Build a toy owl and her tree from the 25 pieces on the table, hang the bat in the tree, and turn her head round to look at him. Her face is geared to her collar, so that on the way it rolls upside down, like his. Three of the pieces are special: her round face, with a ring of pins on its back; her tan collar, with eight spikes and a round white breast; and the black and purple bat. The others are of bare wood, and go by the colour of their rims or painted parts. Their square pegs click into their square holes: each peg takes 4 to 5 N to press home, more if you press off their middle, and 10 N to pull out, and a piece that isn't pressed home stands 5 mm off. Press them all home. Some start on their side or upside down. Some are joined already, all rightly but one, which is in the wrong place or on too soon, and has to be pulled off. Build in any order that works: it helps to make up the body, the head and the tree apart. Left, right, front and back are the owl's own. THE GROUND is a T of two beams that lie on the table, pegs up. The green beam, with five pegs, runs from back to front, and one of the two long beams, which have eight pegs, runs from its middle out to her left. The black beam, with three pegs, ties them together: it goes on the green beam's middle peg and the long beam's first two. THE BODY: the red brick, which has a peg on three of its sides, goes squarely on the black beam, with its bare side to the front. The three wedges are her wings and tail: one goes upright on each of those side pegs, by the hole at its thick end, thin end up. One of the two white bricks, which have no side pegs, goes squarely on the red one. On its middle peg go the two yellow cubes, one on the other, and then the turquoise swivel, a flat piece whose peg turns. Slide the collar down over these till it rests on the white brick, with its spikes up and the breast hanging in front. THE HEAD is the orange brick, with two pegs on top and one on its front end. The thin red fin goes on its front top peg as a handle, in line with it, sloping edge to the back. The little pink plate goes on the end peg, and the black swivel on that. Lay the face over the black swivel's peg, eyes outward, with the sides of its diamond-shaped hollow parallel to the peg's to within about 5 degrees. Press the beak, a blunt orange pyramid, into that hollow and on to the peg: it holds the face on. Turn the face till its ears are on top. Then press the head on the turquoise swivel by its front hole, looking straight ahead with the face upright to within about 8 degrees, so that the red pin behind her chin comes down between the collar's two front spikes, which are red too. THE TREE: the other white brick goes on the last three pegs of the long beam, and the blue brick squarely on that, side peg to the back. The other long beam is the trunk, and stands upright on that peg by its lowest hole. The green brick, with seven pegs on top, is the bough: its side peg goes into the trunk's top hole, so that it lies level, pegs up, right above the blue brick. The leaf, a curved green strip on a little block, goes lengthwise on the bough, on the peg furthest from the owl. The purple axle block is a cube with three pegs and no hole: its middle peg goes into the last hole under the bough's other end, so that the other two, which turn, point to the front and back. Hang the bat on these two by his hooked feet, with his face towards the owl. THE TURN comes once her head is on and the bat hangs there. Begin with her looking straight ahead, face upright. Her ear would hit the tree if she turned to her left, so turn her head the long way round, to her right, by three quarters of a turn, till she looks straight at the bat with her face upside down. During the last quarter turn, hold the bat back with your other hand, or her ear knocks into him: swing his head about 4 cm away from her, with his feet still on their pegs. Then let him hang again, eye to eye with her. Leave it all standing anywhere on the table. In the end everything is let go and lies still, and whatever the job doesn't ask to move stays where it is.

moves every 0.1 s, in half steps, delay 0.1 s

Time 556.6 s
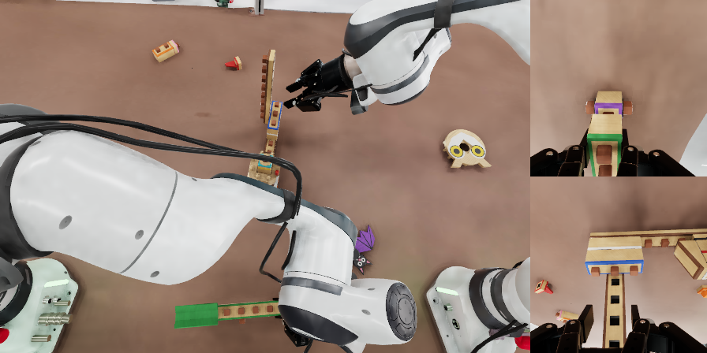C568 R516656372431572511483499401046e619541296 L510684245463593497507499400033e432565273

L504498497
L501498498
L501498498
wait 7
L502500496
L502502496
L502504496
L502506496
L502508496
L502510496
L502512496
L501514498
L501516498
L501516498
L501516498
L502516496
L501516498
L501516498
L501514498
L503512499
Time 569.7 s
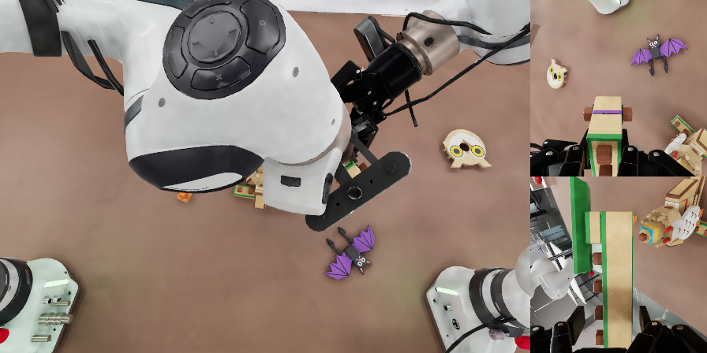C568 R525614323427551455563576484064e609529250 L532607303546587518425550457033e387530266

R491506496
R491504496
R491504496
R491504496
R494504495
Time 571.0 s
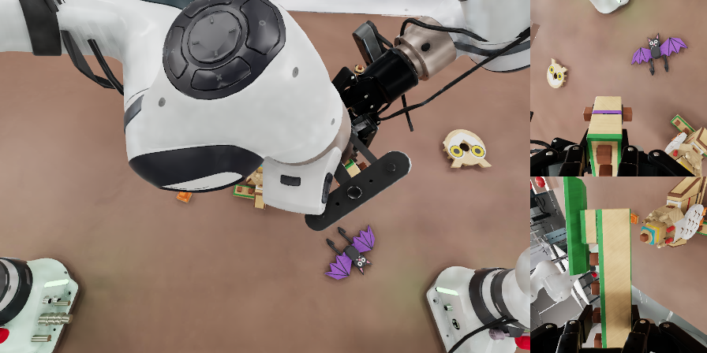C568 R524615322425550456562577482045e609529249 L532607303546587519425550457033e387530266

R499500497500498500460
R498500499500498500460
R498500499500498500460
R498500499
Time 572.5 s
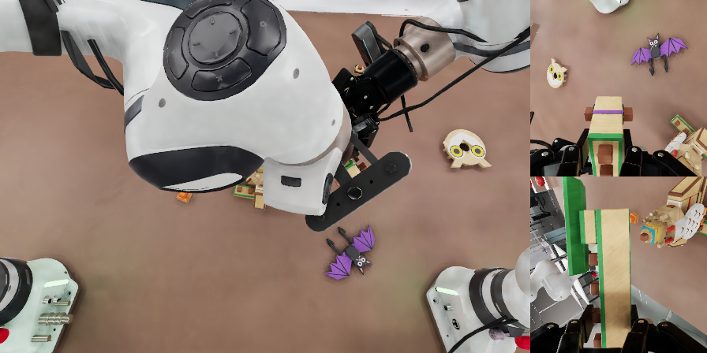C568 R523615322425550456561577483044e609529249 L532607303546587519425550457043e387530266

R503498504 L497502501
R505498504 L496504500
R505498504 L496504500
R505498504 L496504500
R505498504 L496504500
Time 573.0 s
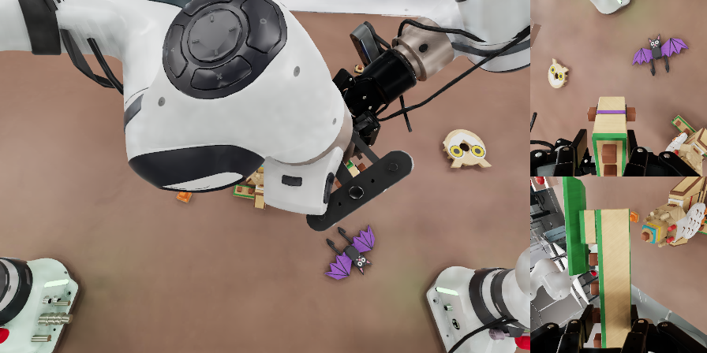C568 R523615322426550455562577483044e609529250 L533607303547586519425550457047e387530266

R505500503 L496504500
R504500502 L496504500
L494498499
L493494497
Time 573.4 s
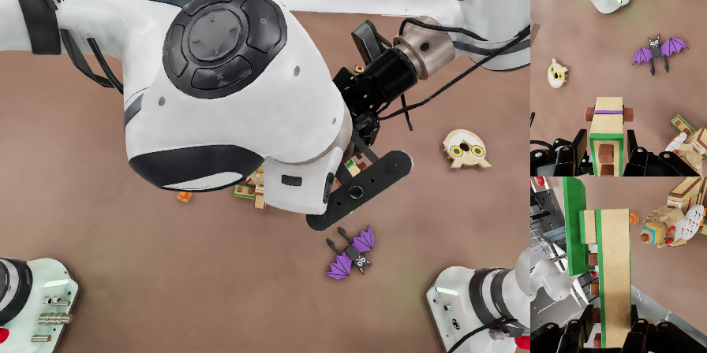C568 R523615322426550456562577483044e609529250 L532607303546587519425550457047e387530265

L485480495
L479466492
L470448488
L462436487
L455438501496498498500
L450446516494494495500
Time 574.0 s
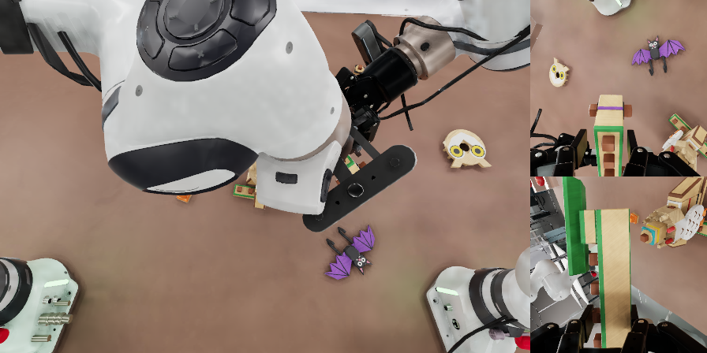C568 R523615322425550456562577483044e609529250 L530601302546587519425549455047e385529261

R499496511502504505490 L442470552485488491500
R501492522505508509490 L437494578477482487500
R498480556510516520490 L430516611470476484500
R494470588516526532490 L432528630466470479500
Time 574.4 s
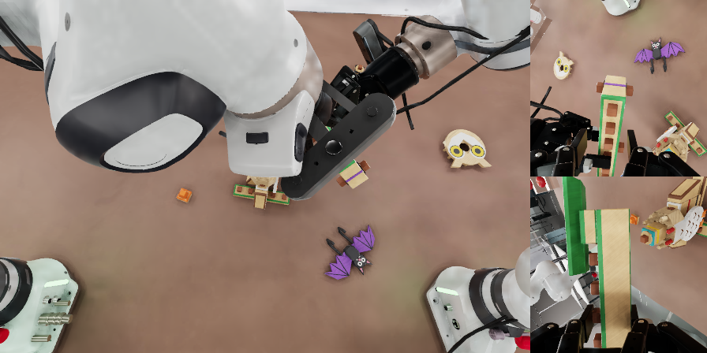C568 R524614324425549457561578483044e610529250 L522596309548586515431548446047e380528256

R491472622523536546490 L437534638463468476506
R495478641528542553490 L439536639461466475506
R498508649531546557490 L443536639458468476505
R500532650533548557490 L450536638456468475500
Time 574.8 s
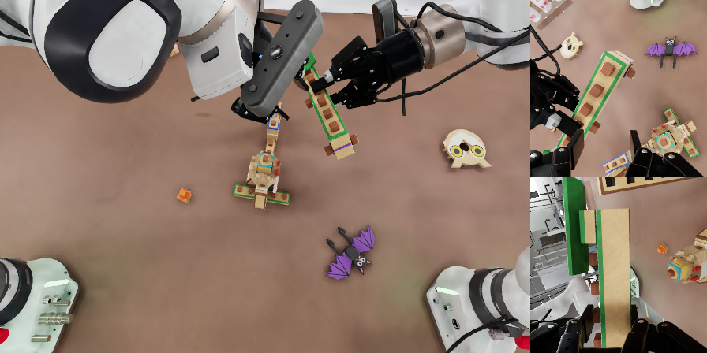C568 R523609341410537476541590484044e612528255 L510600330554584508447541426054e378527258

R495560641533548553490 L455538638453470478500
R492578635529548551490 L459540640450472479500
R477576615524542542490 L465538640450474479500
R465568598519536535490 L472534644450474479500
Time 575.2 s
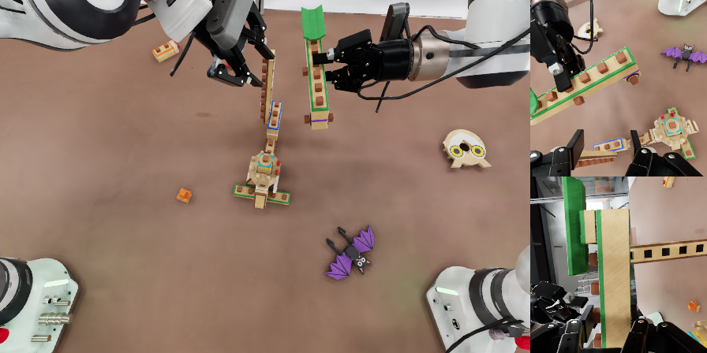C568 R524616361401514502514599493044e620530271 L498606351560580501466527410054e378528266

R450546569513524524490 L483534634455478479500
R441522550509516513490 L492536620458480480500
R445504532506510505490e494522541 L509534588466486482500
R453494520504506500490 L521534563474490485500
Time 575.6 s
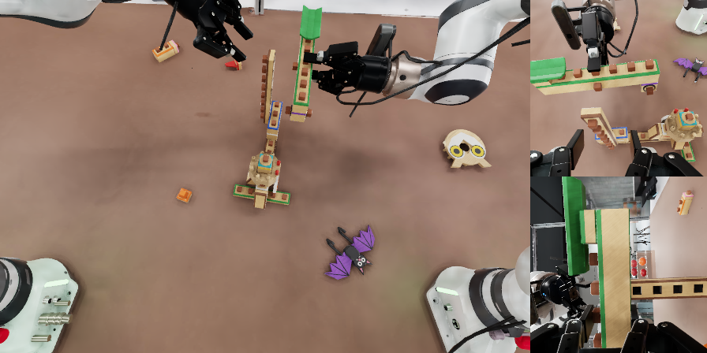C568 R520624371401500514499600498044e629537290 L490611370566575493480509402054e380531279

R466492511504504497490 L532524535483494490500
R477494507504504495490 L536516517489496490500
R485496504502506496490 L533508509491498491500
R491498505502506496490 L530502503493498492500
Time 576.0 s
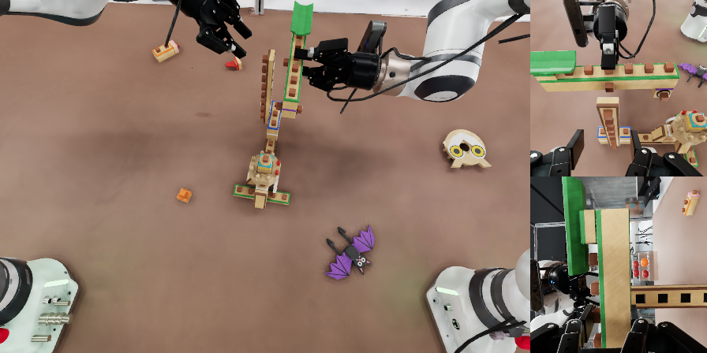C568 R515623372401499514499600499044e628538292 L490616375567573490483503402054e381534286

R492500503501506498490 L527500504495498491500
R492500503501506498490 L527500504495498491500
R492500503501506498490 L526500506495498491500
R492500498 L526500506495498491500
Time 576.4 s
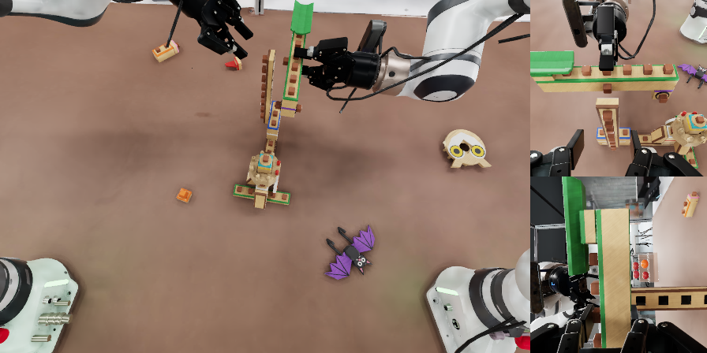C568 R515623373401499515499600498044e628538292 L491616375567573490483502401054e382534287

R495498497 L526500506495498491500
R497498496 L522502506496500494500
R501496498 L517502506
R504496497 L510502507
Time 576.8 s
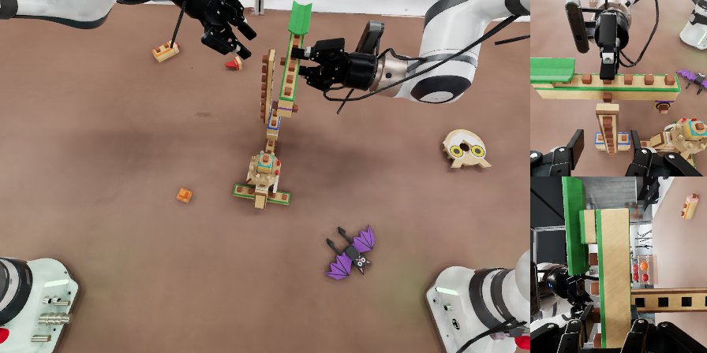C568 R514624373401499517499600499044e627538292 L493616375569571489484500401054e382535288

R504496497 L505500504
R504498497
R504500497
R503502495 L496498498
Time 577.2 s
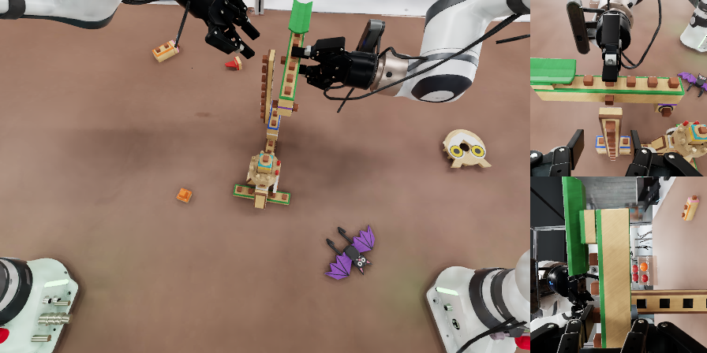C568 R514623373401500517500600500044e627538292 L495617376570571488484500401054e383536289

R503502495 L496498498
R503502495 L496498498
L496498500
L496498500
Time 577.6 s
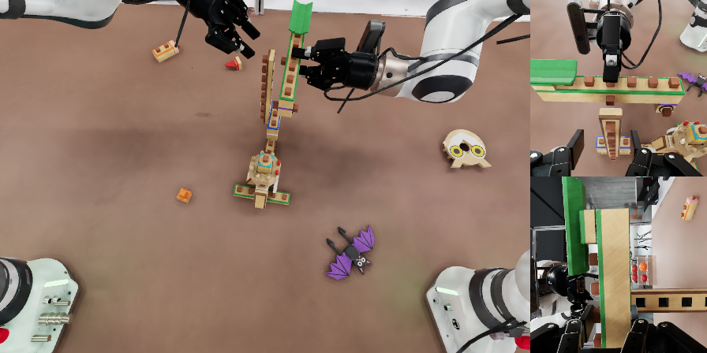C568 R514624373401500517500600500044e627538291 L495616376570570488483500401054e383536289

L496500500
L496500498
L497500496
L497500496
L497500496
L496500498
L496500498
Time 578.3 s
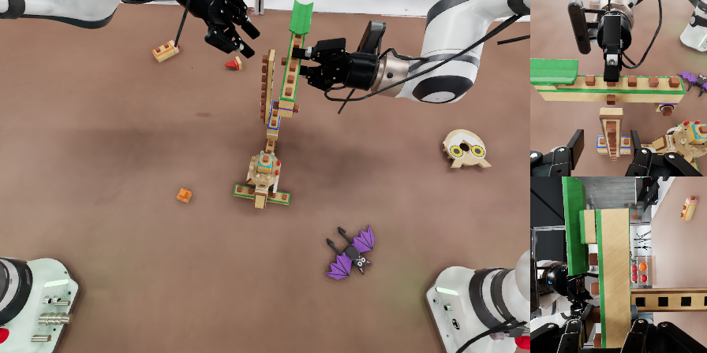C568 R514624373401500517500600500044e627537291 L495616376570570489483501401054e383536289

L496500498
L497500496
L507510494
L517522492
L527532490
L535540492
L538542494
L540544499
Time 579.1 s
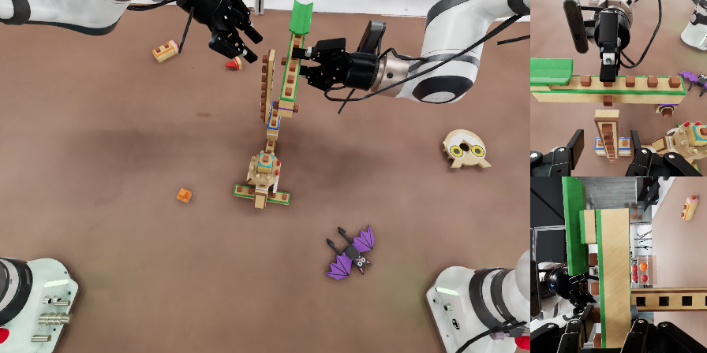C568 R514623373401500517500600500044e627537291 L497619374570571489484501401054e383536289

L539540503
L535536505
L530526507
L525520507
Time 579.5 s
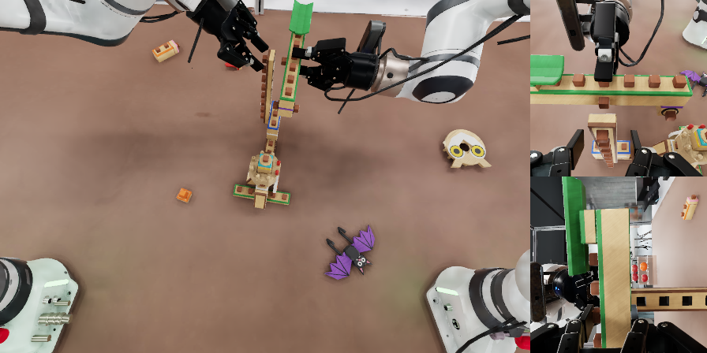C568 R514623373401500517500600499044e627537291 L500623373569571489484501401054e385537291

L523512508
L520510509
L520508509
L520508509
L520508509
L517508510
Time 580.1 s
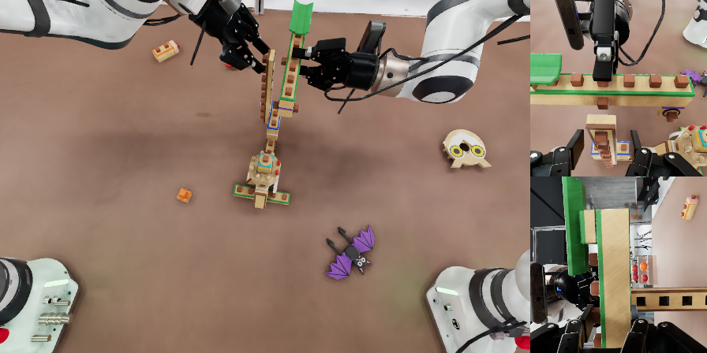C568 R514623373401500517500600499044e627537291 L501624373569571489484501401054e385538292

L514508509
L507504508
L502502505
L496498503
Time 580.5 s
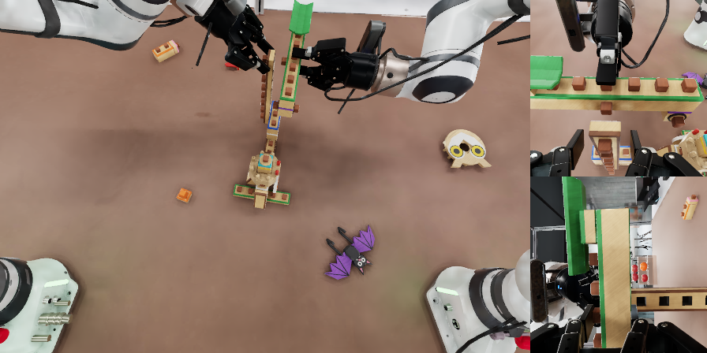C568 R514623373401500517500600499044e627537291 L503626374570570489484500401054e386539294

L496496500502500501460
L495498497502500501460
L495498496502500501460
L495498496500500500465
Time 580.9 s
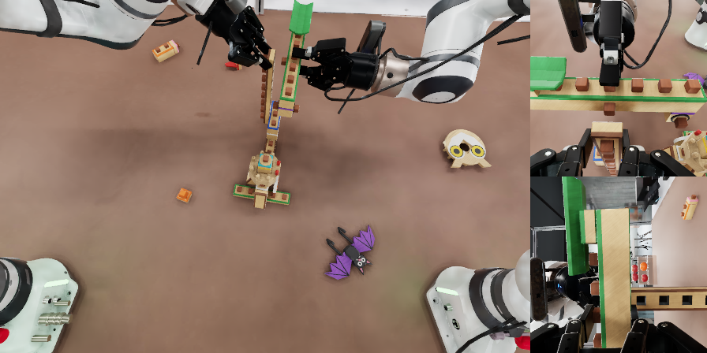C568 R514623373401500517500600499044e627537291 L503625375570570489484501401033e387539294

L493498497500500500468
L493498497500500500468
L493498497500500500468
L493498497
L493498497
L493498497
L495498497
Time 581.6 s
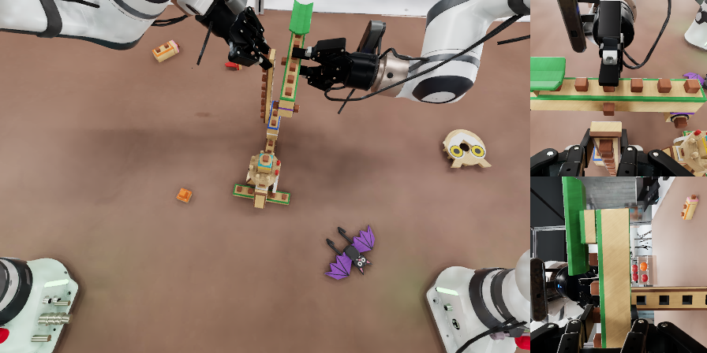C568 R514623373401500517500600499044e627537291 L503625375570570489483501401032e387539294

L495498496
L495498496
L497498496
L497498496
L500498496
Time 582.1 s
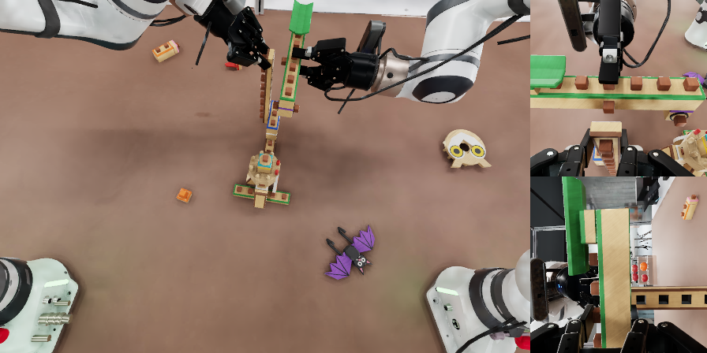C568 R514623373401500517500600499044e627537291 L503625375570570489484501401032e386539294

L502498496
L502498496
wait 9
R493500501
R486500502
R484500501499498502490
R479500503
R473500505
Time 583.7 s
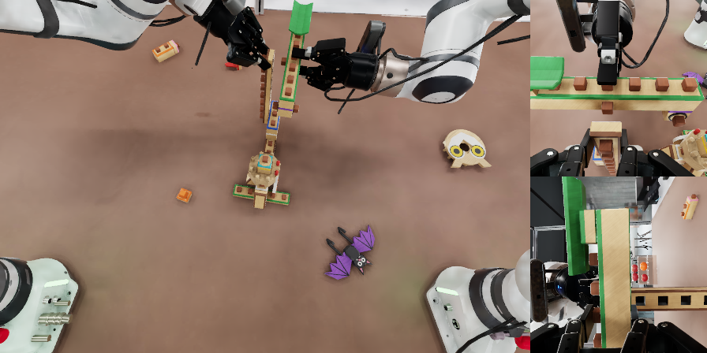C568 R514623372401500517500600499044e626537291 L503625374570570489483501401032e386539293

R472500507
R473502510
R477504511
R481506513
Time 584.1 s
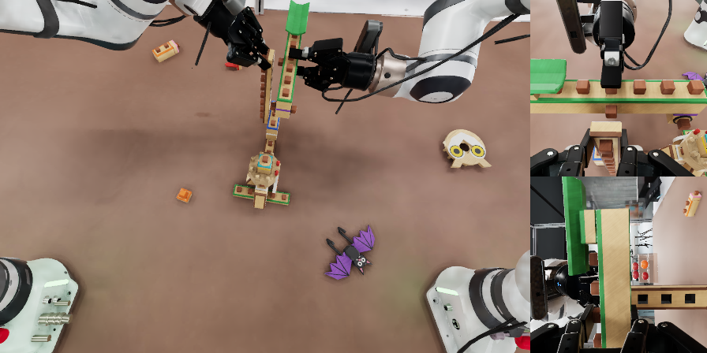C568 R512623372401500515500600500044e626538291 L503625374570570489483501401032e386539293

R484506515
R484508515
R487508514
R490506511
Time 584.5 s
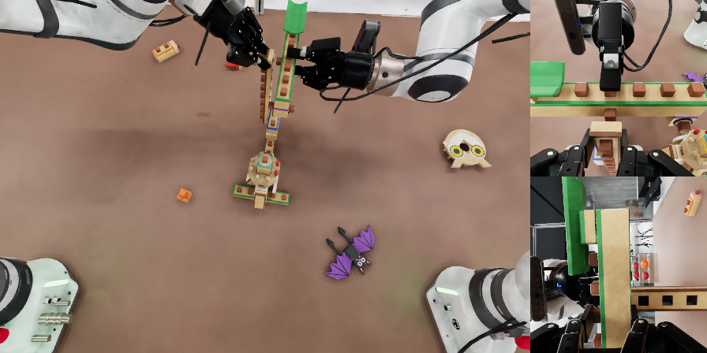C568 R511623372401500515499600499044e626538292 L503625374570570489483501401032e386539293

R495502506
hold
hold
hold
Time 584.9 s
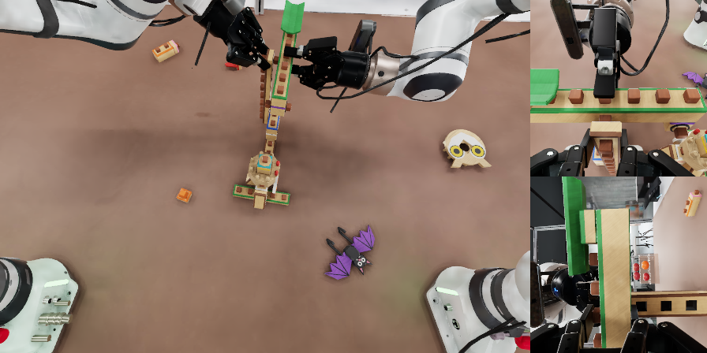C568 R510624374401499516499600498043e626540295 L503625374570570489483501401032e386539294

hold
hold
hold
hold
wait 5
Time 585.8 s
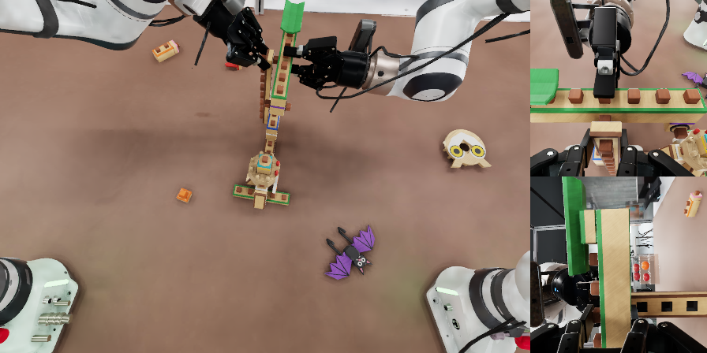C568 R510623374401499516499600499043e626539294 L502625374570570489483501401032e386539294

R502500496
R502502496
R502504496
R504504497
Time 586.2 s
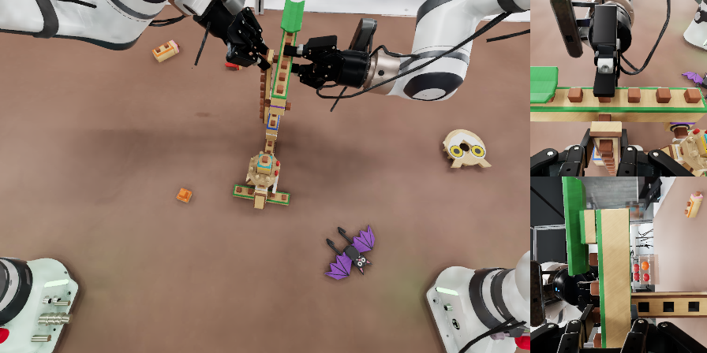C568 R510623374401499516499600499043e626539294 L502625374570570489483501401032e386539294

hold
hold
hold
hold
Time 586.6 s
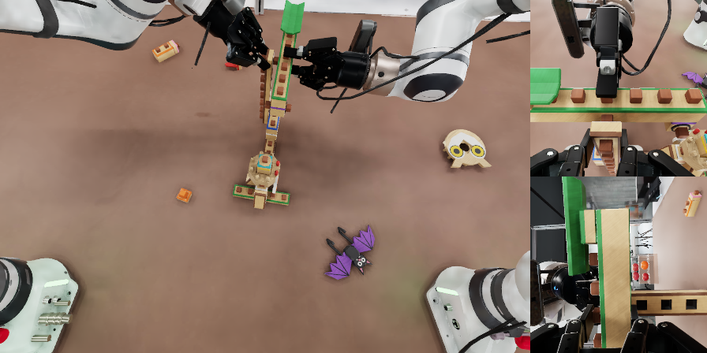C568 R510623373401500516499600499043e626539294 L502625374570570489483501401032e386539294

hold
hold
hold
hold
hold
R497498496
R498498495
R498498495
R497498496
R497498496
R497498496
R497498496
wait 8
R497500501
hold
R495500502
R493500501
R490500502
R488500503
R486502502
R483502503
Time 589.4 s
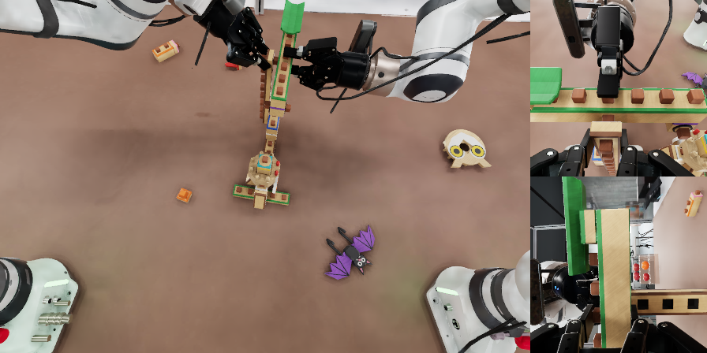C568 R510623373401499516499600499043e626539293 L503625374570570489483501401032e386539294

R485502504
R483502503
R485502504
R485502504
R485502504
R485502504
R485502504
R486500502
R486500502
R491500500
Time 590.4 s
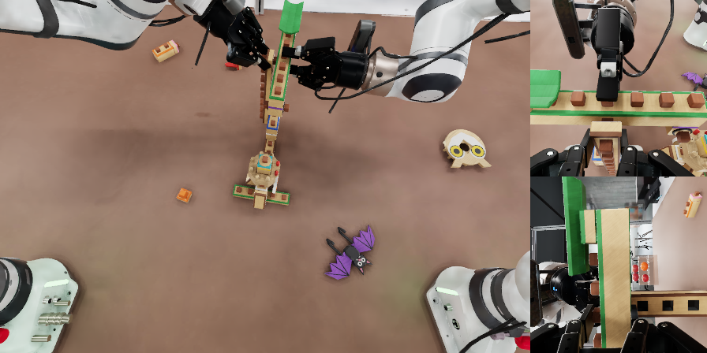C568 R509623373401500517500600499043e626539294 L503625374570570489483501401032e386539293

R496500500
R496500500
R492498498 L508500497
R488496497 L514496493499502497490
R485494495 L520496490
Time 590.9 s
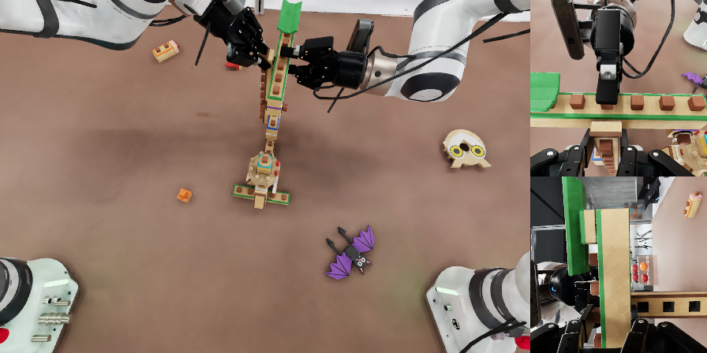C568 R508623373401500517500600499043e625539294 L503625374570570489483501401032e386539293

R481492493 L526494488
R477490492 L531492486
R475490493502496501490 L534492483498502495490
R471488491 L540492481498502495490
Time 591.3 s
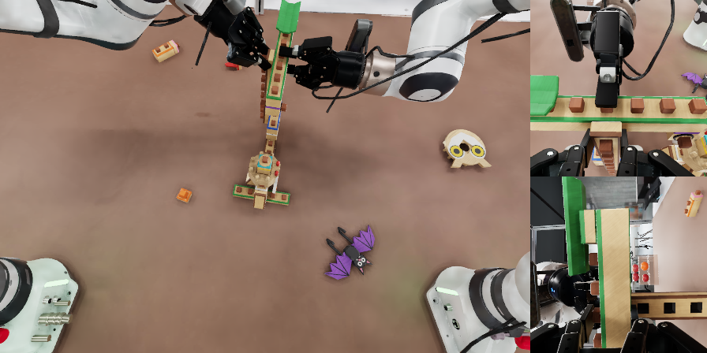C568 R507623373401500517500600499043e625539294 L503625374570570489483501401032e386539293

R465486490 L543490478496504494490
R463486489 L548488478496504494490
R459484488501496503490 L551488476496504494490
R457484488501494503490 L554488475497504492490
R453482487501494503490 L557486472497504492490
R451482486501494503490 L559486473497504492490
R451482486501494503490 L560486471497504492490
R451482486500494504490 L560486471497504492490
R451482486500494504490 L560486471497504492490
R451482486500494504490 L560486471497504492490
R451482486500494504490 L561486469497504492490
R451482486501494503490 L561486469497504492490
R451482486501494503490 L561486469497504492490
R451482486501494503490 L561486469497504492490
R452482484501494503490 L561486469497504492490
R466486488 L545490479496504494490
R477490493501498503490 L532494484497502496490
R481492493 L526494488
R488496497500498500490 L517496492499502497490
R495498497 L509498495
R500500500500500500490 L503500499500500500490
hold
R504502500 L497502501
R508504502 L492504503
R510504502 L491504505
R514506504499502497490 L486504507501500503490
R518508504 L481506509
R518508504 L478506509
R518508504 L478506509
R518508504 L478506509
R518508504 L478506509
R518508504 L478506509
R518508504 L478506509
R518508504 L478506509
R518508504 L478506509
R518508504 L480506510
R512506503 L486504507
R508504502500500500490 L492502503
R504502500 L497502501500500500490
R500500500 L503500499
R500500500500500500515 L503500499500500500515
R500500500500500500515 L503500499500500500515
R500500500500500500515 L503500499500500500515
R500500500500500500510 L501502498500500500508
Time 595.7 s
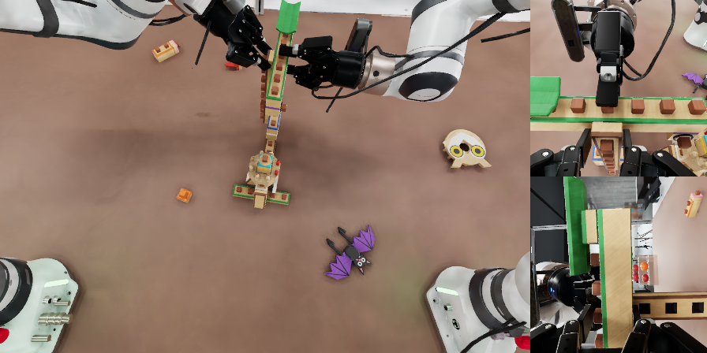C568 R507623373401500517500600499053e625539294 L503624374570570489484501401042e386539293

L501508494
L501510489
L501510489
L500510491
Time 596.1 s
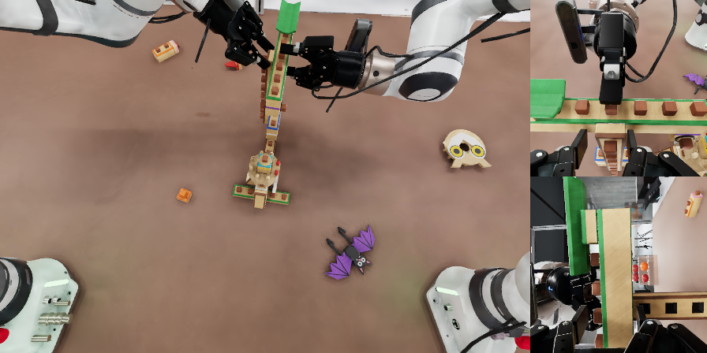C568 R507623373401500517500600499058e625539294 L503624375571570489484501401047e386539294

L499510493
L499508497
L498504499
R505500498 L496498503
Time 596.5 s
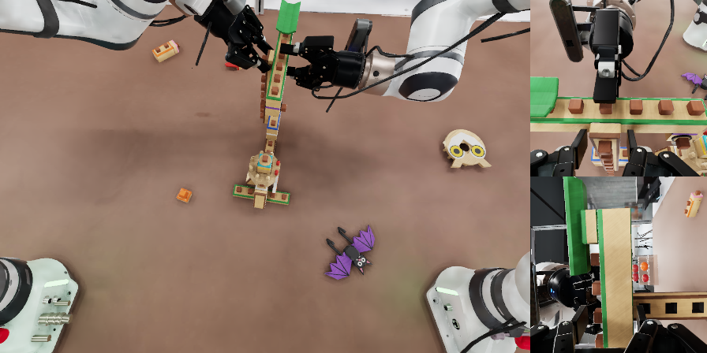C568 R507623373401500517500600499058e625539294 L503625374570570488483500401047e386539293

R510500498 L491492505
R524500496 L481480507
R537500493 L472470507
R554502492 L462456506500500500500
R569506486500498496500 L454444505497500501500
